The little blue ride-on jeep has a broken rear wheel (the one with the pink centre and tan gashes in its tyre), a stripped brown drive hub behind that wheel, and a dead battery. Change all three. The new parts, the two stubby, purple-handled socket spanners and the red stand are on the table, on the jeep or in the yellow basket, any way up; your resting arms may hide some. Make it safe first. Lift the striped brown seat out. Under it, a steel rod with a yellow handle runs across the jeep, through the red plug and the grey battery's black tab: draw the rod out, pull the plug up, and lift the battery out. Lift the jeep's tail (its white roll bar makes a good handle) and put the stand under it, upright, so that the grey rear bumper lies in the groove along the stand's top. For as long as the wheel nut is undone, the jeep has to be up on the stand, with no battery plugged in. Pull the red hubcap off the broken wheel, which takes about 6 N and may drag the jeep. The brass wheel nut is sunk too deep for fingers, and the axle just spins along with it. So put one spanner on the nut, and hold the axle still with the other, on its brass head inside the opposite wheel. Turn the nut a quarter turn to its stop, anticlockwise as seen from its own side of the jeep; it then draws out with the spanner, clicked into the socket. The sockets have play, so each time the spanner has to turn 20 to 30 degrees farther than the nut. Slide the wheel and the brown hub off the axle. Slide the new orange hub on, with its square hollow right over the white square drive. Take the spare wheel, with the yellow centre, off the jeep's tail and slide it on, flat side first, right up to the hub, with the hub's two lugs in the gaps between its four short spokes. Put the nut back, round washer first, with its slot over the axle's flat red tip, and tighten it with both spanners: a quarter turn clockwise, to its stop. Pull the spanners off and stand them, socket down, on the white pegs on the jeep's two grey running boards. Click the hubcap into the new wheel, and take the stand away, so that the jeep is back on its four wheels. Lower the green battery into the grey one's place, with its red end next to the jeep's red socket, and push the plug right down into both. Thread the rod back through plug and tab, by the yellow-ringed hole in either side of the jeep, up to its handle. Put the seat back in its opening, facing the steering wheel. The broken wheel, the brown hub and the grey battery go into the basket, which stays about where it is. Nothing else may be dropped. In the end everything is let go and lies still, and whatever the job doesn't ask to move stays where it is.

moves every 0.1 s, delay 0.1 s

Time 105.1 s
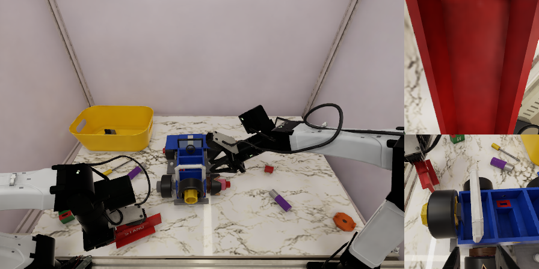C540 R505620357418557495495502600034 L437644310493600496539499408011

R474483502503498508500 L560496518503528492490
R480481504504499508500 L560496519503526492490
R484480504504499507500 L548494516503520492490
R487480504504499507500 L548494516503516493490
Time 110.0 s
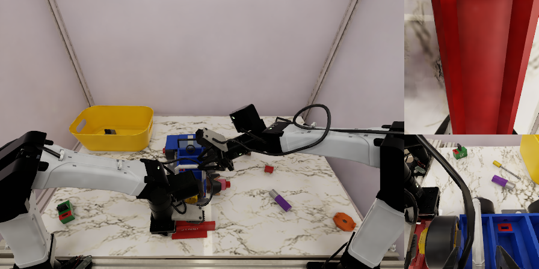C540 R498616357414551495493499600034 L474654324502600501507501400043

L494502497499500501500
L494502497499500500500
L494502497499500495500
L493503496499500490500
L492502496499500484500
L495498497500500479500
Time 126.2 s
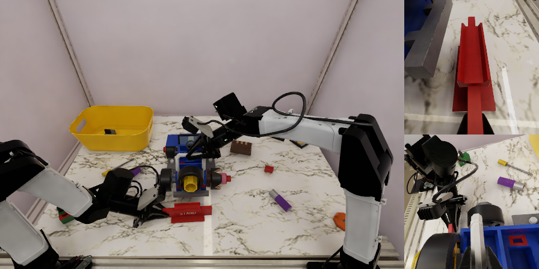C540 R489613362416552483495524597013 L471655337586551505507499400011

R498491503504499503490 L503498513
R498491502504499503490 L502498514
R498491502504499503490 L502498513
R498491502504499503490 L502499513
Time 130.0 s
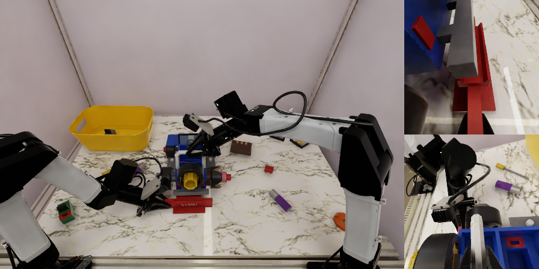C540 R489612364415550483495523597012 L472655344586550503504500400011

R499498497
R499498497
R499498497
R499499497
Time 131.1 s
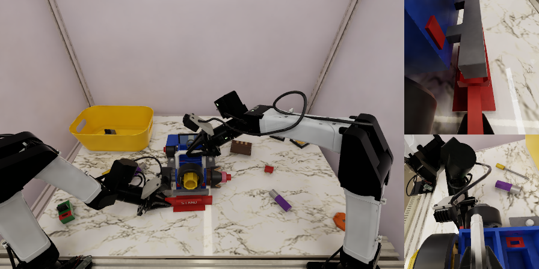C540 R489612364415550484495523597012 L472655345586551506507500400011

R501512492507500500490 L500499498
R502514491508501500490 L500499498
R502516492508501499490 L500499498
R502517493507501499490 L500499498
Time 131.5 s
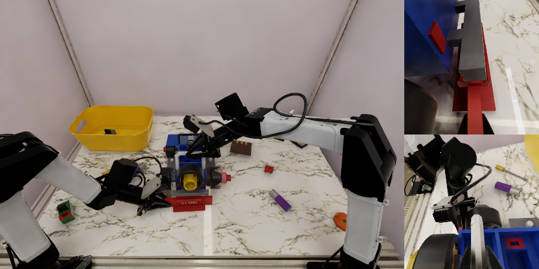C540 R489613363414549485495520598012 L472655345586551506507500400011

R502515494506501498490 L500499498
R502517495505501498490 L500499498
R502520496505501498490 L500499498
R502520496505501498490 L500499498
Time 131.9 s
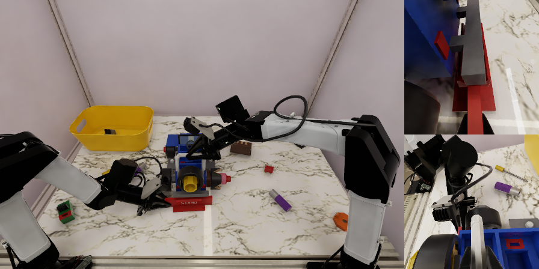C540 R489614363413548486494518598012 L472655345586550506507500400011

R502520496504501497490
R502521496504501497490
R502520495503501497490
R502520495503501497490
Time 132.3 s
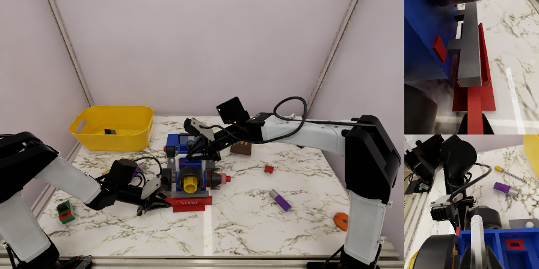C540 R488614363413548487495517598012 L472655345586550506507500400011

R502519495503501496490
R502518495502501496490
R502518495502500496490
R502518495502500496490
R502518495502501496490
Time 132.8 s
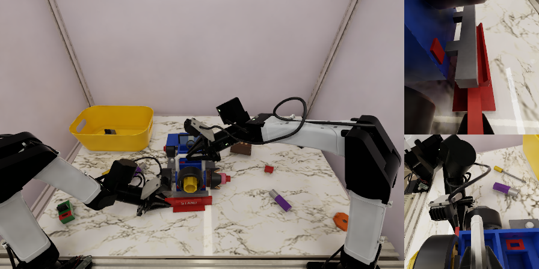C540 R488615363413548487495516598012 L472655345586551506507500400011

R502518495502501496490
R502518495502501496490
R502518495502501496490
R502518495502500496490
R503518495502501496490
R502516496502500496490
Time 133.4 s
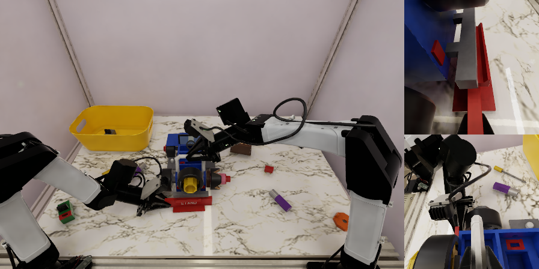C540 R488615363413548488495516599012 L472655344586551506507500400011

R502516496501500496490
R502516497501500496490
R502516497501500496490
R502516497501501496490
R502516497501500496490
R502516497501500496490
R502516497501500496490
R502516497501500496490
R502516497501500496490
R502516497501501496490
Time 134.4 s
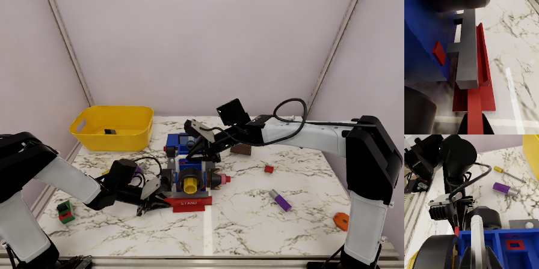C540 R489615362413547488495515599012 L472655344586551506507500400011

R502515497501501496490
R502514498500501496490
R502513499500501496490
R502513500499501496490
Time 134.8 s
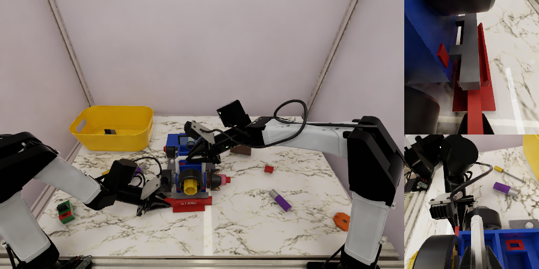C540 R489616362413547488494514599012 L472655344586551506507500400011

R502513500499501496490
R502513500499501496490
R502513500499501496490
R502513500499500496490
R502513500499501496490
R502513500499501496490
R502513500499501496490
R502513500499501496490
R502513500499501496490
R502513500499500496490
R502512500499500496490
R502512500499500496490
R502512500499501496490
R502512500499501496490
R502512500499501496490
R502512500499501496490
R502512500499501496490
R502512500499501496490
R502511500499501497490
R502511501498501497490
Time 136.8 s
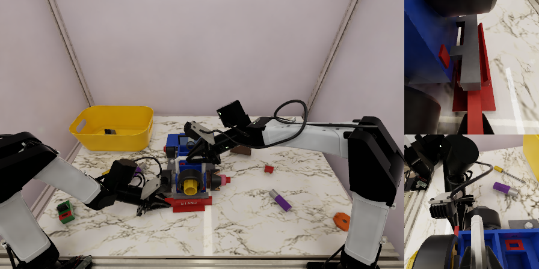C540 R489616361413548489494512599012 L472655344586551506507500400011

R502511501498501497490
R502511501497501497490
R502511501497501497490
R502511501497501497490
R502511501497501497490
R502511500497501497490
R502511500498500497490
R502511501497501497490
R502511500498500497490
R502511500497500497490
R502511500497501497490
R502511500498501497490
R502511500497501497490
R502511501498501497490
R502511500497501497490
R502511500497500497490
R502511500498500497490
R502511501498501497490
R502511501497501497490
R501507500498500498490
R500503500499500499490
R500501500
R500500500500500500490
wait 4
R500501500500500500527 L501500500500501500514
R500500500500500500527 L501500500500501500510
R500501500499500499524 L501500500500500500509
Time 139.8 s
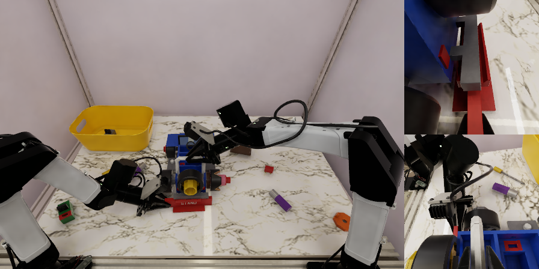C540 R488615362412547490493509599026 L472655344587550504505499400017

R504507497494501496500 L497504505500497503500
R506510496492502495500 L496507505500496504500
R506510496491502495500 L496507505500496504500
R507510496491502494500 L495508505500495504500
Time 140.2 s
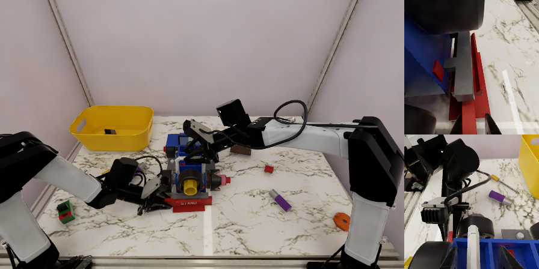C540 R487613363411544492492503600038 L473653343588547501501500400021

R507512495490502494500 L494509504499495504500
R514502497490502494500 L488505504499495504500
R522492498489502494500 L481501504499495504500
R533483499489502493500 L474496503499495504500
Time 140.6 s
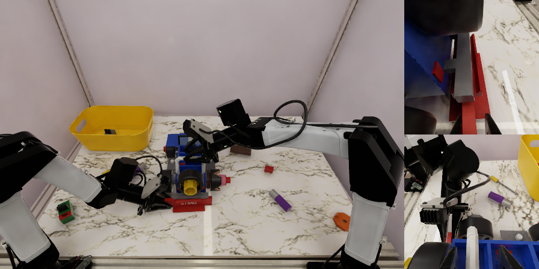C540 R487612362411544491491502600038 L473652343588547501501501400021

R542477499489502493500 L468495501498495505500
R553484501489503493500 L466499501497494507500
R558498498488503492500 L465505499496493508500
R555511494486502491500 L467509497495493509500
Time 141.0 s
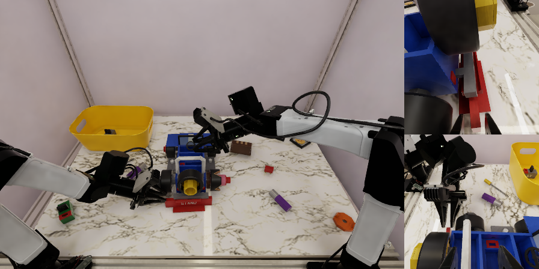C540 R496602366410544496494497600038 L468644344590544502500505400021

R554529490484501490500 L470506499496494509500
R553541488482501489500 L472503501498494509500
R554547487482501490500 L474499503499494508500
R543538487482501491500 L480501506499494508500
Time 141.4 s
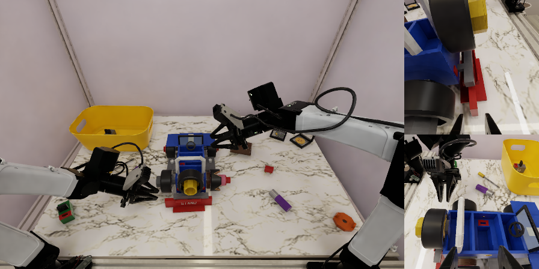C540 R509603368411546499496494600038 L463639344590544503500507400021

R539537486484500494500 L482498512502493507500
R538538485484500495500 L482497517503493508500
R543546484483500495500 L480493523505492507500
R536538486484501496500 L482495521504492507500
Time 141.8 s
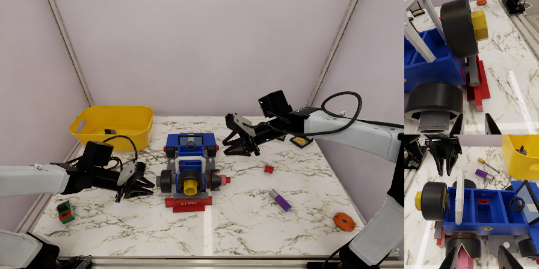C540 R519611368413549499497495600038 L460634346590544506500513401021

R532539486484501497500 L483505521504493507500
R529541483484500499500 L482515521504493507500
R531547484485500499500 L481519526505492507500
R525537486485500500500 L484519523502492507500
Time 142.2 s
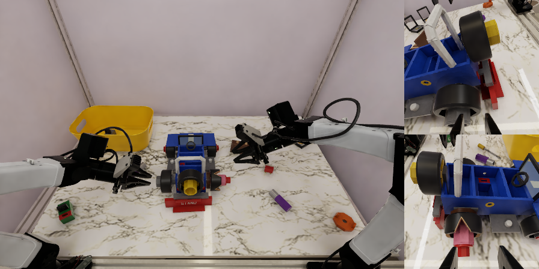C540 R529622368414551500497496600038 L457629351590543511501523403021

R519535487485499500500 L487523521503493507500
R513536486485498501500 L489524519503494506500
R513542485483498500500 L489527519503494506500
R514544484481500499500 L488527517502493506500
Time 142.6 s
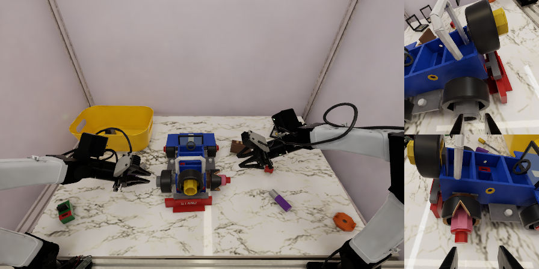C540 R532628369414550500495492600038 L456632354589543513500527404021

R510538485481500500500 L488526514501493506500
R506532484481500500500 L488526512501493506500
R504529485481500500500 L488528510499493506500
R504529484480501500500 L487529508498493506500
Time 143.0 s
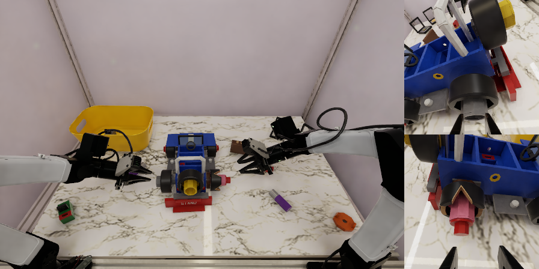C540 R533634369414550499493491599038 L457633357590542514500533406021

R505526482480501499500 L487529505496492506500
R503524481479501499500 L487528505496492506500
R501523482479501499500 L487528505495492506500
R501524481479502499500 L487528505495492507500
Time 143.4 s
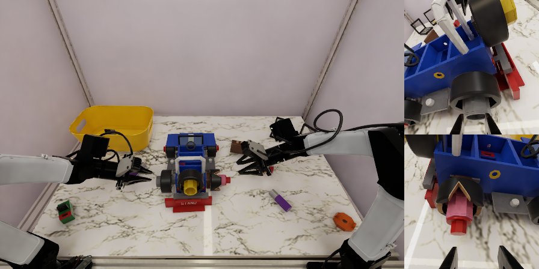C540 R532635370413550500493489599038 L456634357590541515500535406021

R500524480478501499500 L487527504495492507500
R501523479477502498500 L487526503494492507500
R502522480477502498500 L486526503494492507500
R504521480476502498500 L486526503494492507500
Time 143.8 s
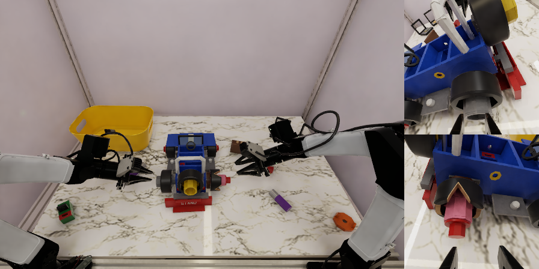C540 R531636370413549500493487599038 L457634358590541515499536407021

R505522480476502497500 L487526503494492507500
R506522480476502497500 L487526503493492507500
R506522480476502497500 L487526503493492507500
R506522480476502497500 L487526503493492507500
R506522480476502497500 L487526503493492507500
R506522480476502497500 L487526503493492507500
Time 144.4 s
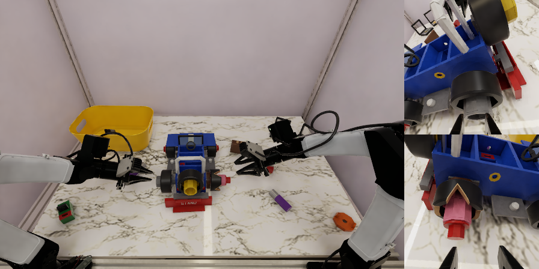C540 R531636370413549500493487599038 L456634358590541515499536407021

R506520480477502497500 L487526503493492507500
R506514482481502497500 L488524503494492506500
R505508485486502498500 L490518503496493506500
R504505489490501498500 L493511504498494504500
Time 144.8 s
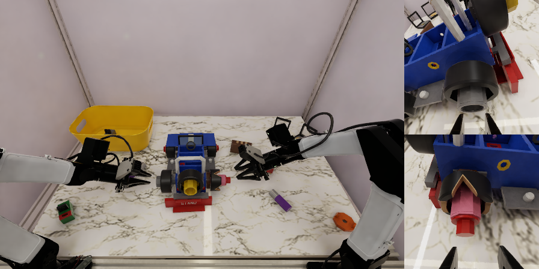C540 R531640368413549495494499600038 L455638357589544515501532405021

R504505490491501498500 L495506506499495504500
R504503491492501498500 L496505506499495503500
R504503491492501499500 L496505506500496503500
R504503491492501499500 L496505505500496503500
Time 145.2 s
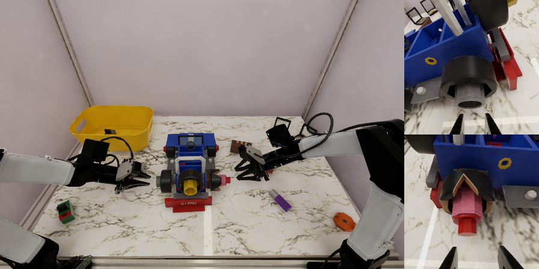C540 R531640367413549494494501600038 L454639357588545516501531405021

R504503491492500499500 L496505505500496503500
R504503491493500498500 L496504505499496503500
R504503492493500498500 L496504505499496503500
R504503492493500498500 L496504505499496503500
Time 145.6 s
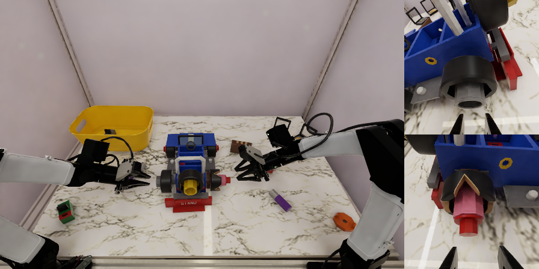C540 R531640367413549494494502600038 L454639357588545516501531405021

R504503493494501498500 L496504505499496503500
R504503493494501498500 L496504505499496503500
R504503493494500498500 L497504505500496503500
R504503493494500498500 L498503504500497502500
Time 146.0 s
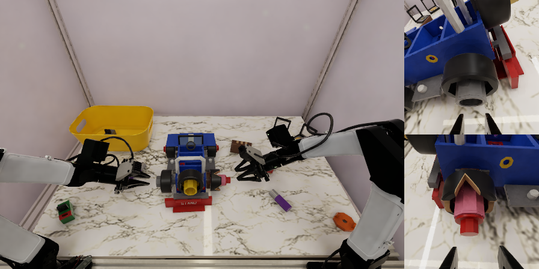C540 R531641367413549494494503600038 L454640357587546517502531405021

R504503493494500498500 L499502502
R504503493494501498500
R504503493494500498500
R503502494495500499500
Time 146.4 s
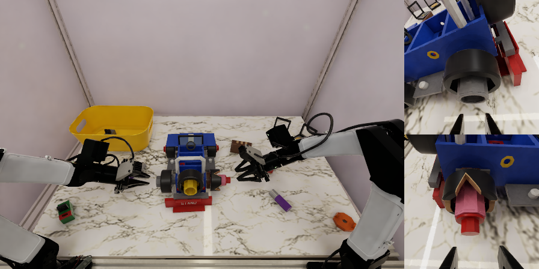C540 R531641366413549493494504600038 L453640358586547518503532405021

R503502494495501499500
R503502495496500499500
R503502495496501499500
R503502495496500499500
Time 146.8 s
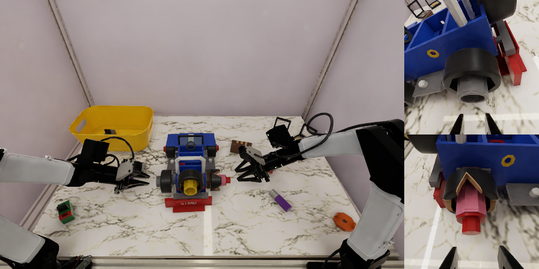C540 R532641366413550493494504600038 L453641358586547519504530405021

R503502495496500499500
R503502495496500499500
R503502495496500499500
R503502495496501499500
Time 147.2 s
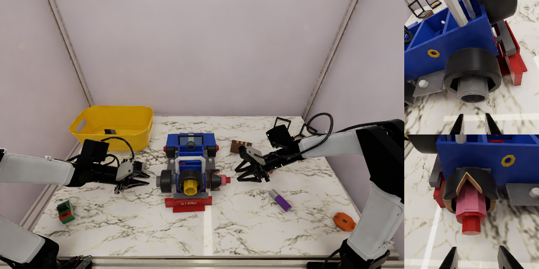C540 R532641366413550493494505600038 L453641358586547519504531405021

R503501496496501499500
R502501497497500499500
R502501497497500499500
R501500497
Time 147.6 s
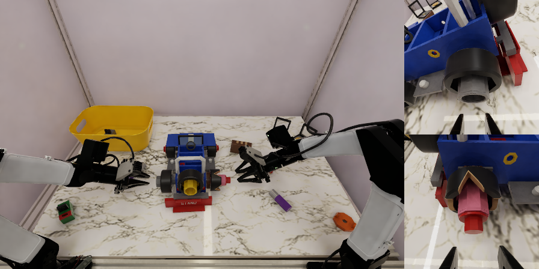C540 R532641365414550492494506600038 L453640358586547519504531405021

hold
hold
hold
R496502499500501501500 L503501501499500500537
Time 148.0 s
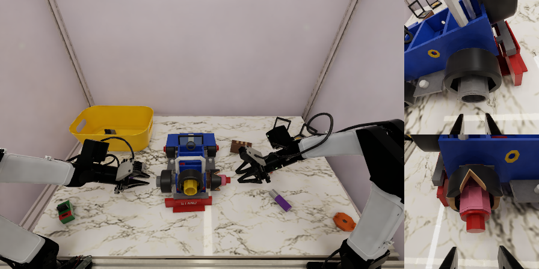C540 R532642365414550491494507600038 L453641358586547519504531405021

R490505499 L505503501499500500537
R486508499 L510507503499500501524
R484509498 L514509504
R488508500 L514508503
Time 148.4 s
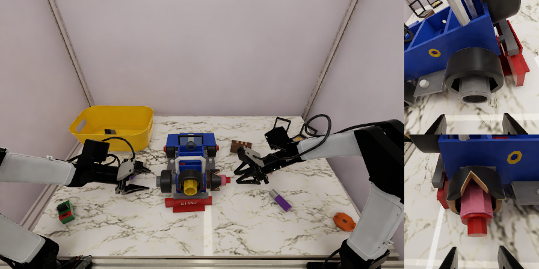C540 R529643364413549491494508599038 L454642359586548519504530405058

R490507501501501501500 L513506505
R491507502 L512503506
R490508501 L512503506500500500500
R492507501 L510501505
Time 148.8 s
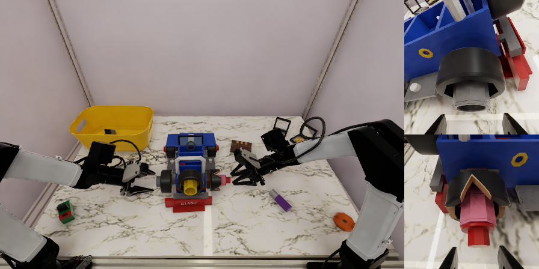C540 R527644364413548490493508599038 L457645359586548518504529404058

R492506501 L510500505
R492506502 L511499506
R492507501 L511499506
R493507501 L510498507
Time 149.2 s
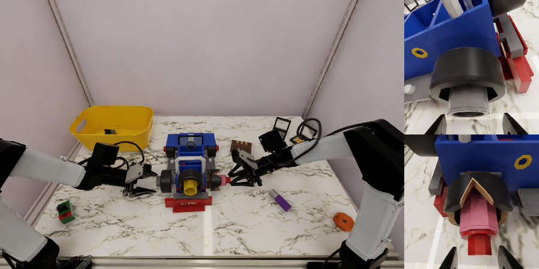C540 R525644363412547490493508599038 L459646359585549517504528404058

R495507502501502498500 L509497507
R497506502501502498500 L508496507
R498506503502502498500 L507495506
R499506503502502498500 L507495506
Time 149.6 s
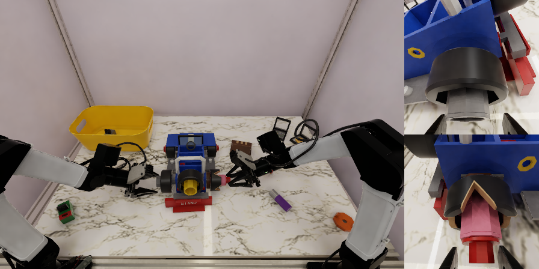C540 R524645363412547490493508599038 L460647359585549518504527404058

R499506502502502498500 L506495506
R499506502501502498500 L506495506
R499507502501502497500 L506495505
R499506502501502497500 L506495505
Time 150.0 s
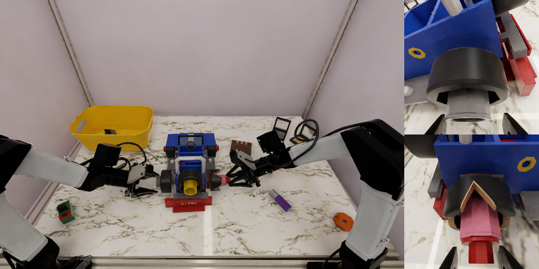C540 R524645363412547490493508599038 L460647359585549518504528404058

R499506502501502497500 L506495505
R499506502501502498500 L506495505
R499506502501502498500 L506495505
R499506502501502498500 L506495505
R499506502501502498500 L506495505
R499506502501502498500 L505495505
R499505501501502498500 L504495505
R499504501 L502497503
R500501502 L501499501
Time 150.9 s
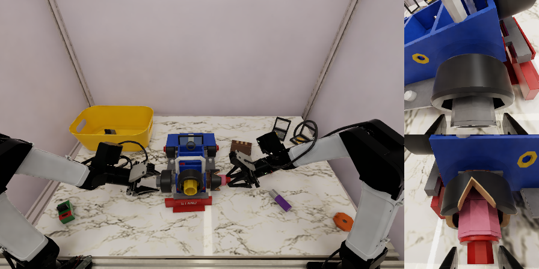C540 R524646363413548491494508599038 L461646360586548518504529404058

R500500502
hold
hold
R500500501501500499462 L501499501500500500460
